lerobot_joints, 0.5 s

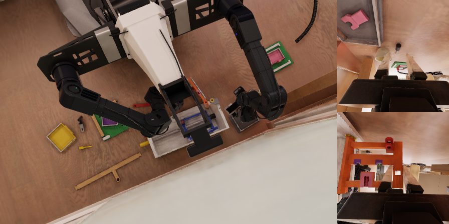R joints 50 152 -65 -68 9 102, 55 124 102, -8 81 -58, -99 -15 -7, 24. L joints -6 116 -54 -25 27 65, 221 352 57, -13 38 -92, -97 -25 3, 36. Camera 328 -115 1494, -13 6 -99, 42 91 0
{"right_j1.pos": 50.3, "right_j2.pos": 151.9, "right_j3.pos": -65.2, "right_j4.pos": -67.9, "right_j5.pos": 9.2, "right_j6.pos": 101.6, "right_grip.pos": 24, "left_j1.pos": -5.5, "left_j2.pos": 115.5, "left_j3.pos": -53.5, "left_j4.pos": -25.1, "left_j5.pos": 26.6, "left_j6.pos": 65.5, "left_grip.pos": 36}

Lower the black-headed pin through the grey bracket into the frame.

{"right_j1.pos": 52.3, "right_j2.pos": 150.0, "right_j3.pos": -66.2, "right_j4.pos": -62.8, "right_j5.pos": 4.3, "right_j6.pos": 103.1, "right_grip.pos": 10, "left_j1.pos": -5.5, "left_j2.pos": 115.5, "left_j3.pos": -53.5, "left_j4.pos": -25.1, "left_j5.pos": 26.6, "left_j6.pos": 65.5, "left_grip.pos": 35}
